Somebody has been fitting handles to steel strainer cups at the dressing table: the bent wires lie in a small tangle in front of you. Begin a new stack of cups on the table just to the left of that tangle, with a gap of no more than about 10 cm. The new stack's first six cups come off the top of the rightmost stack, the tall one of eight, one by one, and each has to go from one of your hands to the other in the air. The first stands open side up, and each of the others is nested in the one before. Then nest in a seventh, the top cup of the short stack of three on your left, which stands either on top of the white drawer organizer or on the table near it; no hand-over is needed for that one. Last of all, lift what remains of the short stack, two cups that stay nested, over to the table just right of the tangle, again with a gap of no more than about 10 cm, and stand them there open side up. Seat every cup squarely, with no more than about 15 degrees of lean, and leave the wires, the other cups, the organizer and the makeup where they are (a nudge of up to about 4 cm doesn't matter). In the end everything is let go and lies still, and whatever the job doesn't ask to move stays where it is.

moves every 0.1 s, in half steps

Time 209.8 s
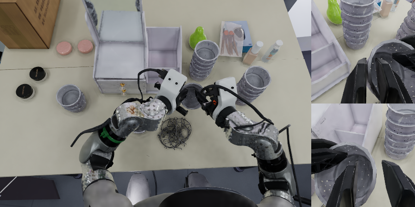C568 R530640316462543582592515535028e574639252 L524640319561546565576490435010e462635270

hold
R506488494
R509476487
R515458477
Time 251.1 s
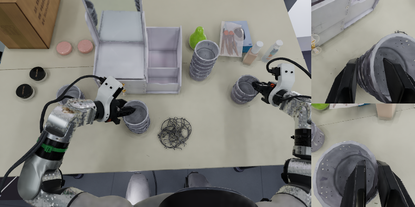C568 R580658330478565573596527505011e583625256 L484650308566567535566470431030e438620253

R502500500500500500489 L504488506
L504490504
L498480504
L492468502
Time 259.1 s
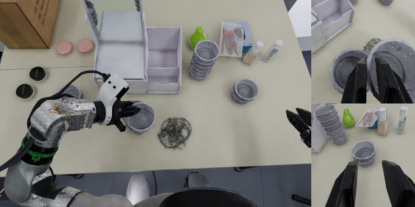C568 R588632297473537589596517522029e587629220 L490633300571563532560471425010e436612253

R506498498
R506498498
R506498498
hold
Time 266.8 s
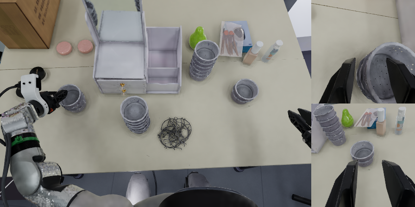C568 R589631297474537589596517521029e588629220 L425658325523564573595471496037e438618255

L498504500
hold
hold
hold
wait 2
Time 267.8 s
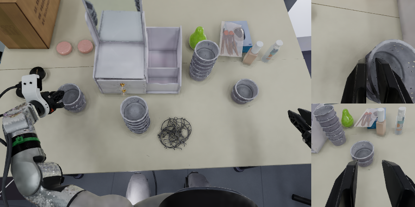C568 R589631297474537589596517521029e588629220 L424658325522565573596472496010e438618255

L500500498500500500490
L498500500500500500490
hold
hold
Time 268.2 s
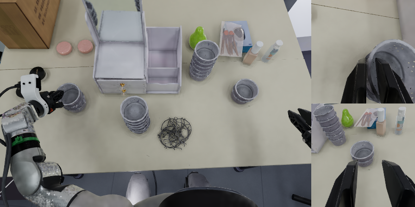C568 R589631297474537589596517521029e588629220 L424658325523564573596471496010e438618255

L502498498
L502492500
L502484500
L500474500
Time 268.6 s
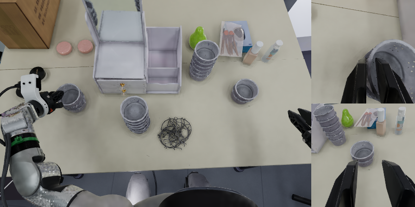C568 R589631297474537589596517521029e588629220 L424657324522565572596472496010e438617255

L500460502
L502454504
L506448502
L510450499
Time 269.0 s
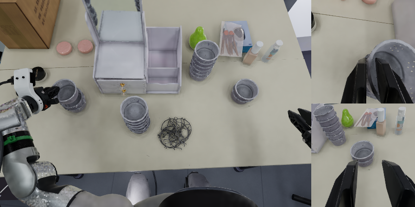C568 R589631297474537589596517521029e588629220 L424650325522565573596472496010e437614255

L540440494500514498490
L568430490500526498490
L593428487500536500490
L607434484500540498490
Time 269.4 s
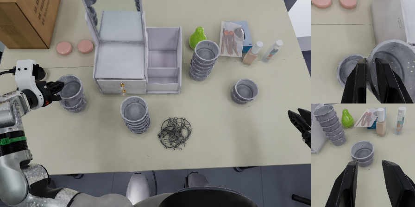C568 R589631297474537589596517521029e588629220 L435639323532566568594473482010e436609252

L615440479500544496490
L613444476500544498490
L614456467500544498490
L610468462498542498490
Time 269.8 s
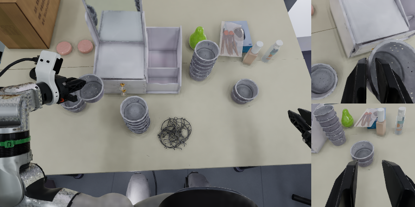C568 R589631297474537589596517521029e588629220 L454630318549565557586472458010e436606252

L610478454498542498490
L609480452500542498490
L611490446500544498490
L611498442500544498490
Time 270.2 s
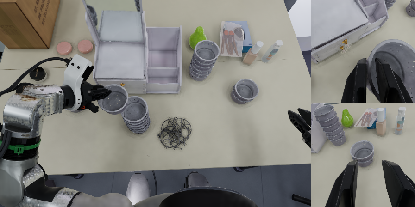C568 R589631297474537589596517521029e588629220 L473628309562566542573472438010e436606253

L601498444502540498490
L589500447500536498490
L566498462500526498490e504496508
L547496473500520498491e502490504
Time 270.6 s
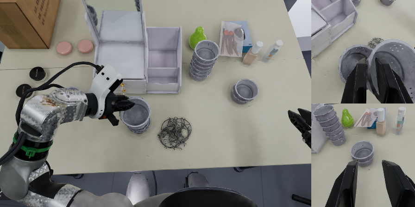C568 R589631297474537589596517521029e588629220 L487627302569566530560472425010e437608255

L525502485498510498491
L514502493
L506498500
L504496502
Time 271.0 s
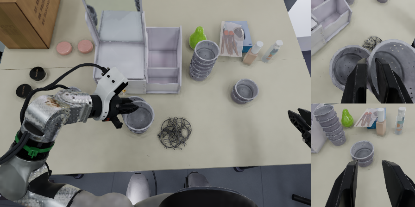C568 R589631297474537589596517521029e588629220 L489628300570566527557472423010e437606255

L504496502
L504496502
hold
hold
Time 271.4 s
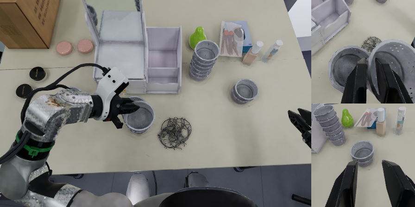C568 R589631297474537589596517521029e588629220 L490628300570566526556471422010e437607256

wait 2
L489502519
L480506537
L469514552
L469516550498496504491
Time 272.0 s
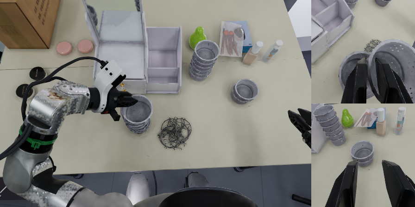C568 R589631297474537589596517521029e588629220 L488628305572564526554470421010e438607258

L472514538498498506491
L481522521
L488532509
L496530502
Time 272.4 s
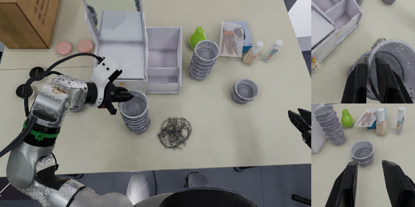C568 R589631297474537589596517521029e588629220 L486631308571566525555470422010e439608259

L496518502
L498514502
L498514502
L498518502
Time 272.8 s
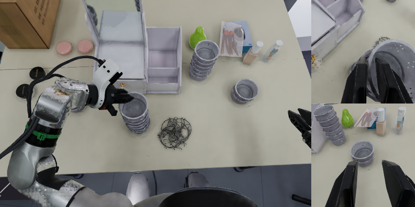C568 R589631297474537589596517521029e588629220 L485634308571566525556470423010e439609259

L498518502
L498516502
L498510502
L498504502
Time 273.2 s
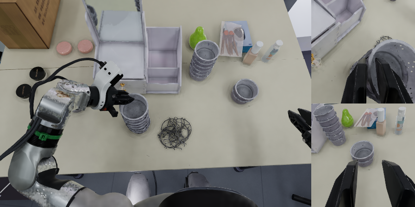C568 R589631297474537589596517521029e588629220 L485636309571566525556470423010e439610259

hold
hold
hold
hold
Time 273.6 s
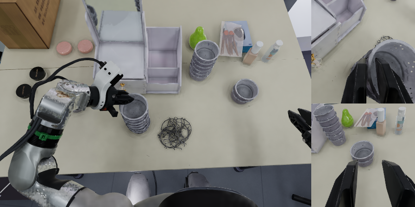C568 R589631297474537589596517521029e588629220 L485637309571566526556470423010e439610258

hold
hold
hold
L500500498500500500540
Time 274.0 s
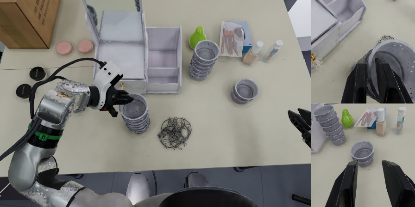C568 R589631297474537589596517521029e588629220 L485637309570566526556471422014e439610258

L500500498498500500540
L500500500498498500540
L500500500498498500540
L500500500500500500528
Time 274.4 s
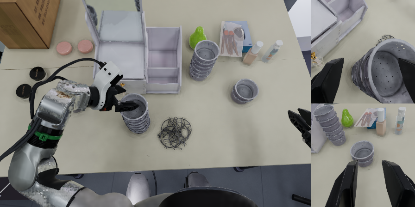C568 R589631297474537589596517521029e588629220 L485637309570567526557471423071e439610258

L502498500500500498513
hold
hold
hold
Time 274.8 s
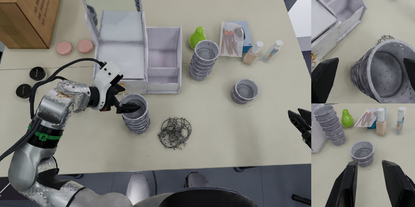C568 R589631297474537589596517521029e588629220 L485637309570566526556471423079e439610258

hold
L496486502
L490474503
L482456505
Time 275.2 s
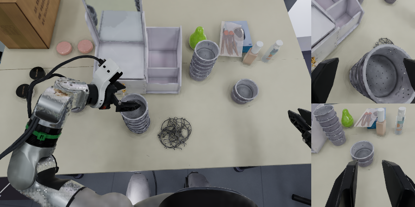C568 R589631297474537589596517521029e588629220 L485632309572565526555470422079e439608259

L472452506
L465458510
L455472515498494504500
L426508534504488504500
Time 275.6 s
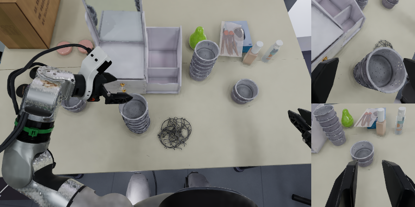C568 R589631297474537589596517521029e588629220 L480624311571564527556471422079e439604260

L403532554512484501500
L385550561516480501500
L381552559518478501500
L378556539518474499500
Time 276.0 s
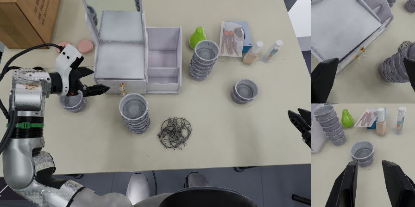C568 R589631297474537589596517521029e588629220 L461632321568560541565476427079e439607258

L375560521518470497500
L377558491516468493500
L384548475519466489500
L393548456519464487500
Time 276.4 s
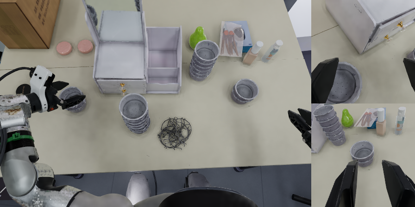C568 R589631297474537589596517521029e588629220 L440646318561555558577477441079e437613253

L397542450521462489500
L415550455522462499500
L432558464525464511500
L473554486521476521500
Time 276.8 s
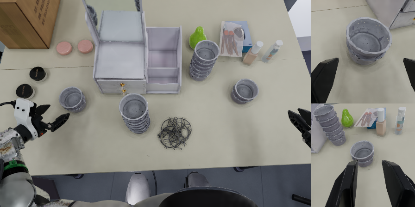C568 R589631297474537589596517521029e588629220 L426657309546550573588481457079e434618244

L504540506518486529500
L519524513511494525500
L521518511505498520500e499508484
L508508506503500512500e502508492
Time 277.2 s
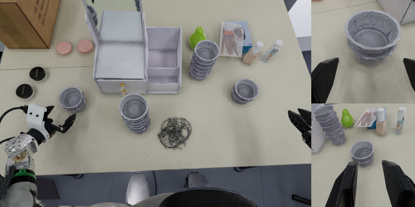C568 R589631297474537589596517521029e588629220 L427663310534548581593497463079e434620239

L504510498498502508500
L498504496
L498506494
L500504494
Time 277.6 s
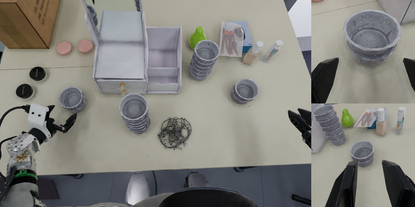C568 R589631297474537589596517521029e588629220 L428664311533549581593499463079e434621238

L498506494
L498504496
L498502498
hold
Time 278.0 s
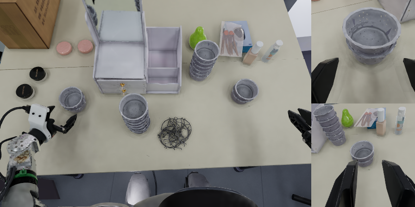C568 R589631297474537589596517521029e588629220 L428664310533549580593499462079e434621238

L507518512
L513536525
L509536520
L505524518494500502500
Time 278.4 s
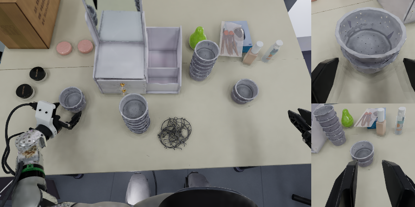C568 R589631297474537589596517521029e588629220 L430667315534548581592500462079e436625242

L507512522
L514508529
L509510516
L505510512
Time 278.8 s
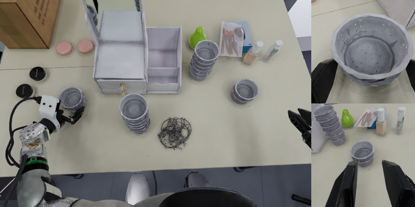C568 R589631297474537589596517521029e588629220 L431668319534550580592500461079e437626245

L507508514
L509506516
L509506514
L507504514
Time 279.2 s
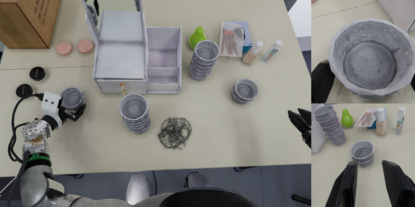C568 R589631297474537589596517521029e588629220 L432668321534550580592499461079e438627248

L507504516
L507506512
L506506506
L504506502
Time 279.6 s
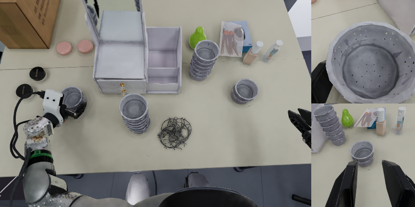C568 R589631297474537589596517521029e588629220 L433669323533550580592499462079e439627249

L504502502
L504502502
L504502502
L504500502
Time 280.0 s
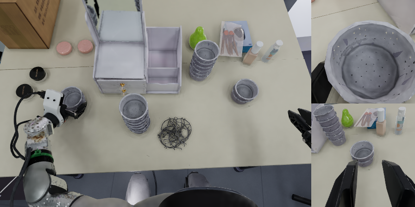C568 R589631297474537589596517521029e588629220 L433669323534551580592499461079e439627249

hold
hold
hold
L500500500500500500460
L500500502500500500460
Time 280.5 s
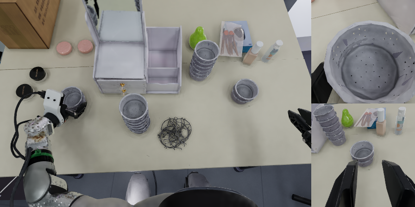C568 R589631297474537589596517521029e588629220 L433669323534551579592499461076e439627250

L502500502500500500460
L500500500500500500460
L500500500500500500460
L500496500
L500494500
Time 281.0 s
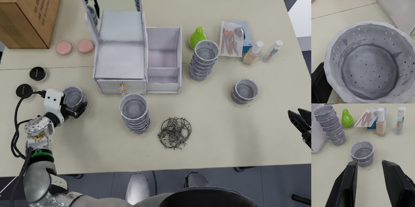C568 R589631297474537589596517521029e588629220 L433669323534551579592499461076e439627249

L500482500
L498470500
L506456492504500498490
L513448485506500496490
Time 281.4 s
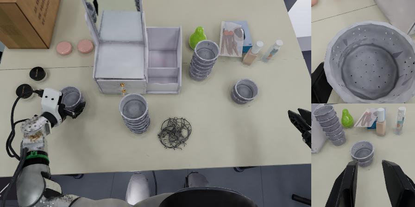C568 R589631297474537589596517521029e588629220 L433665321533553578592500461076e436624246

L539458452513506489490
L566468426519510483490
L585470413527514480490
L590456423535516480490
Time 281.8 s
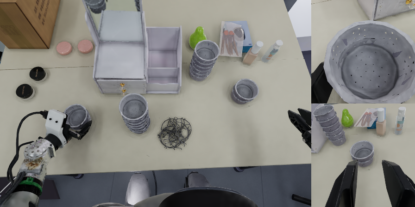C568 R589631297474537589596517521029e588629220 L440666306539550577590496458076e433617233

L590456423535516480490
L588462421531516482490
L600470422523518487490e512500435
L608478426517520489490e515504443
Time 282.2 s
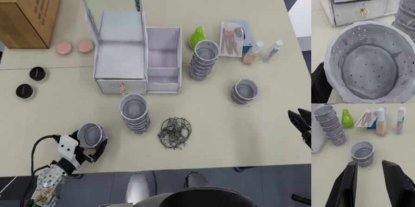C568 R589631297474537589596517521029e588629220 L458661289551532580585493448076e434615221

L621482439508522494490
L629486447500524496490
L638494458490524499490
L640498466484524503490
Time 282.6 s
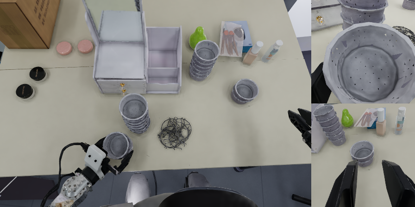C568 R589631297474537589596517521029e588629220 L476659282560530574579492439076e435614218

L641502476480522505490
L641498482480520505490
L639504484478516507490
L639508482476514509490
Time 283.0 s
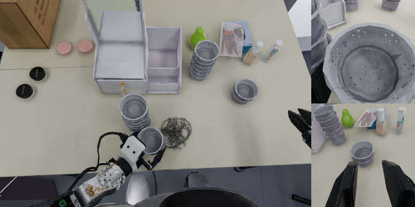C568 R589631297474537589596517521029e588629220 L504655285567536565571492430076e438627229

L636510488479512511490
L634514488481512515490
L630512497487510519490
L624514505491508521490
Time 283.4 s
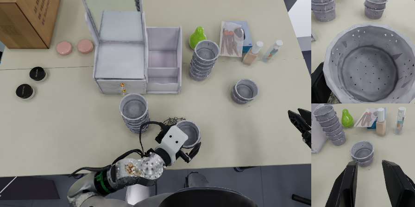C568 R589631297474537589596517521029e588629220 L529653288568541560569493428076e457646249

L619514517495504522490
L616514525497502522490
L595538523497500518490
L573562520499500514490
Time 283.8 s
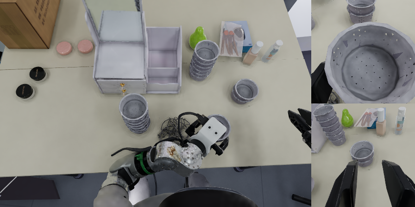C568 R589631297474537589596517521029e588629220 L547657292564550559568499427076e478648260

L541564512502498508490
L526546503
L514528495
L512520493
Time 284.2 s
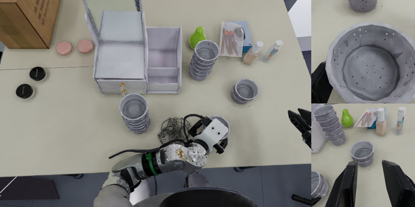C568 R589631297474537589596517521029e588629220 L550666294560552560569503428076e479649259

L512512491
L512508491
L512504491
L512504491
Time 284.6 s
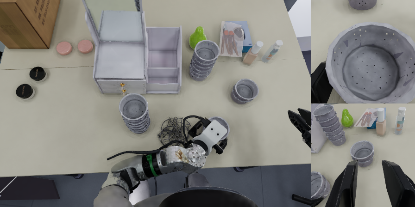C568 R589631297474537589596517521029e588629220 L550668295561551561570502428076e479649259

L509502489
L507502490
L507502490
L507502490
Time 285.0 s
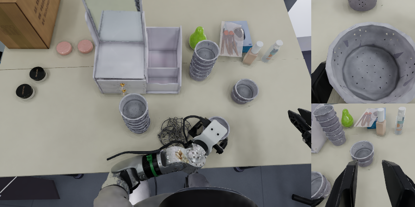C568 R589631297474537589596517521029e588629220 L550668295561550561570502428076e479649259

L507502490
L505502490
L504502492
L504502494
L502502494
L502502496
